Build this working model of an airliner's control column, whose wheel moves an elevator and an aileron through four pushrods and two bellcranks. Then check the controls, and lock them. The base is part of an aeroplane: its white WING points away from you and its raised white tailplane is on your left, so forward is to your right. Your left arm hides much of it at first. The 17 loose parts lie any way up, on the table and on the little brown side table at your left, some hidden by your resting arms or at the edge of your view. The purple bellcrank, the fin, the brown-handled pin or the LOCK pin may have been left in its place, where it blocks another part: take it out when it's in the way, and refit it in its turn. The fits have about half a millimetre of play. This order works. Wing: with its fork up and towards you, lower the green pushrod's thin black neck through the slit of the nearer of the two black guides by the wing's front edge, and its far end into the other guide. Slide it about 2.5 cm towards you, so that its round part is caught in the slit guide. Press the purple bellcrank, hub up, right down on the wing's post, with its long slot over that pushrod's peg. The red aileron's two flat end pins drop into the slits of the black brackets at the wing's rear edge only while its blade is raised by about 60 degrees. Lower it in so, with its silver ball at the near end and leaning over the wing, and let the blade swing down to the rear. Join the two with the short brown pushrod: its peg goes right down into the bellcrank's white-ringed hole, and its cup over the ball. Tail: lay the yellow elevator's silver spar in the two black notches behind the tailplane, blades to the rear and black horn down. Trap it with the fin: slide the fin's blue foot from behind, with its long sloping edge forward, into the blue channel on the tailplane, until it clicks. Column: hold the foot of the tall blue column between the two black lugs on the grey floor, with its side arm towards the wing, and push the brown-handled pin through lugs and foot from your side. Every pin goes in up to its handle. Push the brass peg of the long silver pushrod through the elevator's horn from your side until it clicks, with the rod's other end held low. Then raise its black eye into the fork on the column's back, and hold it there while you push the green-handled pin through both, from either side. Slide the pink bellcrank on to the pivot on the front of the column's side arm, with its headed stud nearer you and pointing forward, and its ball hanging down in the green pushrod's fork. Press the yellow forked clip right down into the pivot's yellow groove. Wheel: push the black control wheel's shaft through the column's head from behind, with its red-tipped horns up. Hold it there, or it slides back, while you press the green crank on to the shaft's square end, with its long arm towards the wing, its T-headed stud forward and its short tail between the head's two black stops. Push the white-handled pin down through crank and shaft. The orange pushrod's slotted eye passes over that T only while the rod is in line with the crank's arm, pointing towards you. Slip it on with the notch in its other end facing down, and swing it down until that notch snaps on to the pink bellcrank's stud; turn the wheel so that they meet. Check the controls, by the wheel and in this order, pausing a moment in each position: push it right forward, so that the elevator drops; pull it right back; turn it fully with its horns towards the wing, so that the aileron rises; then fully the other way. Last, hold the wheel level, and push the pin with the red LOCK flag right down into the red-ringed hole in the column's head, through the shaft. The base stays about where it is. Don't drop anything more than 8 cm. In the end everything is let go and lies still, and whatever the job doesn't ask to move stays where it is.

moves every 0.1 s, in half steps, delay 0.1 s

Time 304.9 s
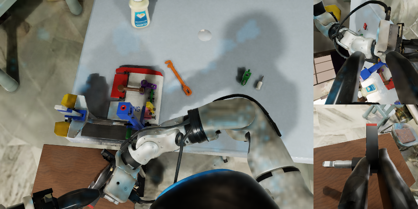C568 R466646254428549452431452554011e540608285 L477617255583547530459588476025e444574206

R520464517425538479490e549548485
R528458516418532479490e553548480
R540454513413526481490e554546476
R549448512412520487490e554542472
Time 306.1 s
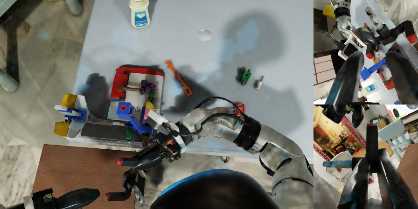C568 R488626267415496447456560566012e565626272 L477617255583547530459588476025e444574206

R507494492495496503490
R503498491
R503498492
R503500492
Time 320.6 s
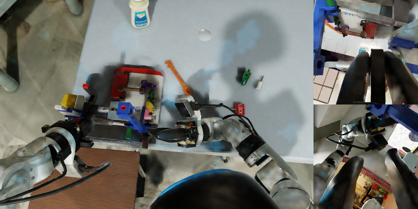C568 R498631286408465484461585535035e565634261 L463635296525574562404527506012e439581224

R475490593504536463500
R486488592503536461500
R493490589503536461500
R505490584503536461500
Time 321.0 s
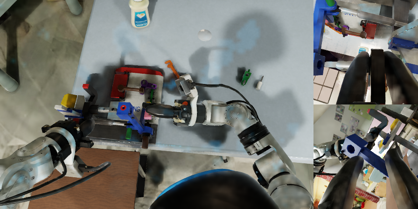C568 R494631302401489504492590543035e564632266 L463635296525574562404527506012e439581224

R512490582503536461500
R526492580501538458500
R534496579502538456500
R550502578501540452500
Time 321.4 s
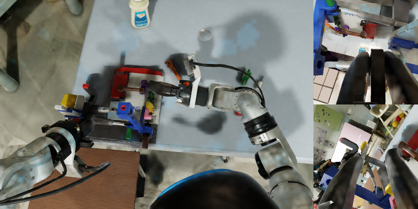C568 R497631317405516527527587542035e564629269 L463635296525574562404527506012e439581224

R560506577502542450500e495488515
R578518570501546448500e496494507
R591528569501548448500
R609538560498550442500
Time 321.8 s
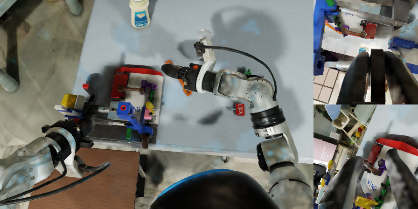C568 R509634329425544549562572531035e564627272 L463635296525574562404527506012e439581224

R616540556498552444500
R623540542495552446500
R630544533491554446500e502504494
R635542518489554446500e503508492
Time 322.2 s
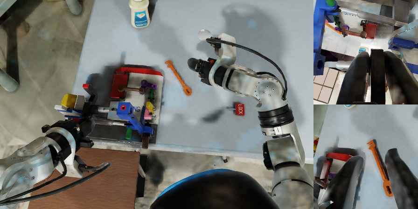C568 R528642337461566564588546506035e567625271 L463635296525574562404527506012e439581224

R640542505486554447500
R637540489484550448500
R630530483484548453500
R608520480486540459500
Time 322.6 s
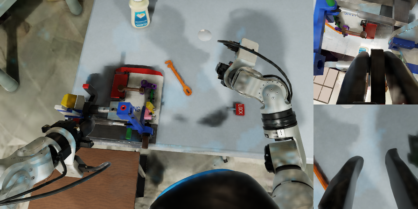C568 R551650337504578562595515474035e568627270 L463635296525574562404527506012e439581224

R590514478488534466500
R565508484491524478500
R546502488495518484500
R527500494497510491500
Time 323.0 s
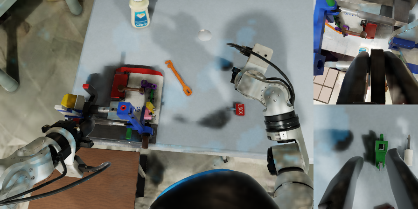C568 R564653333529580553590496457035e569627269 L463635296525574562404527506012e439581224

R518498498500506494500
R511496499
R511496499
R508496501
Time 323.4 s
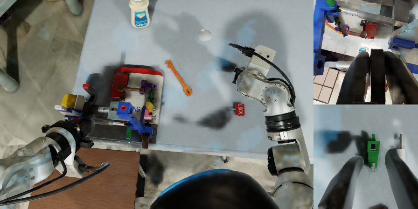C568 R566653332531580552589494456035e569627268 L463635296525574562404527506012e439581224

R508496503
R506496502
R504496501
hold
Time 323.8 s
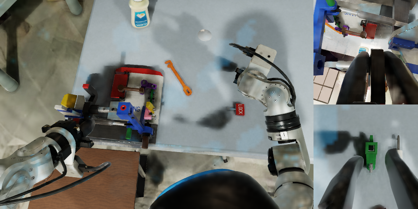C568 R566653332532579552589493455035e569627268 L463635296525574562404527506012e439581224

hold
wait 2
R501504503
R504510506
R506512508
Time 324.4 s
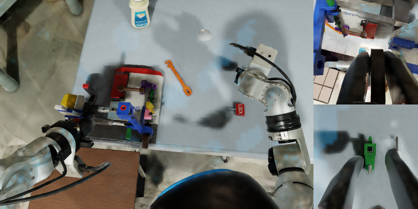C568 R567653333533579552589493455035e569627268 L463635296525574562404527506012e439581224

R506516508
R503516509
R503516509
R504516508499500502500
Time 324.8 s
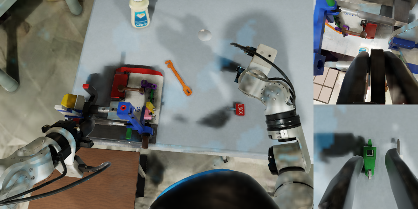C568 R568655334533579552589493455035e569626269 L463635296525574562404527506012e439581224

R506516508
R504514508
R504516508
R503516509
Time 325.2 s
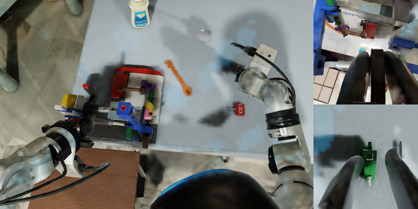C568 R569657336532579552589494454035e569626269 L463635296525574562404527506012e439581224

R505516510
R506514508
R506516508
R504514508
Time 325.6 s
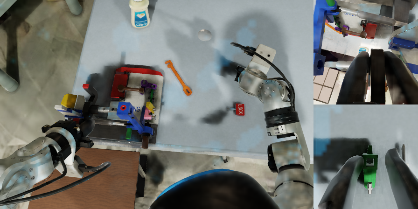C568 R570660337532579552589494454035e569625270 L463635296525574562404527506012e439581224

R502512507
R501506503
hold
hold
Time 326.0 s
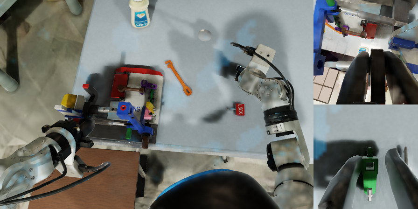C568 R570661338533579552589493454035e569625271 L463635296525574562404527506012e439581224

hold
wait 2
R500502500502500501465
R500502500502500501465
R500500500500500500480
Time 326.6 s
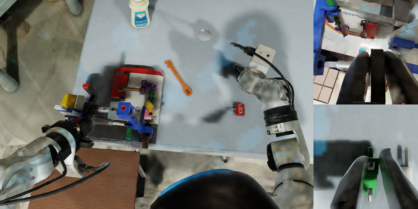C568 R570661338532579552589494454019e569625271 L463635296525574562404527506012e439581224

R498500499500500500483
R498500499500500500483
R498500499500500500483
R500488500
R498476499
R498466499
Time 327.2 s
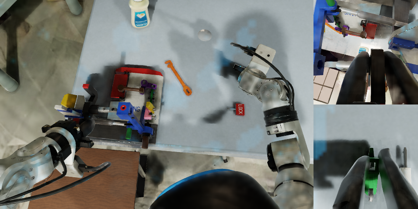C568 R571660338533579552589493454017e569625271 L463635296525574562404527506012e439581224

R497460501
R497474501
R496488501
R497494501
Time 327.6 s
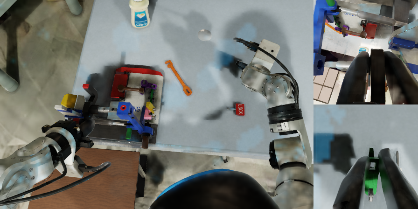C568 R571656338534579552589492454017e569624271 L463635296525574562404527507012e439581224

R497496501
R497496501
R497496501
R497496501
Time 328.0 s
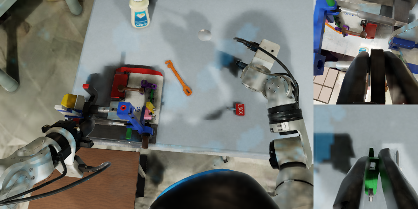C568 R571655338533579552589493454018e569624271 L463635296525574562404527507012e439581224

hold
hold
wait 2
R501490517511500499490
R500480532521502501490
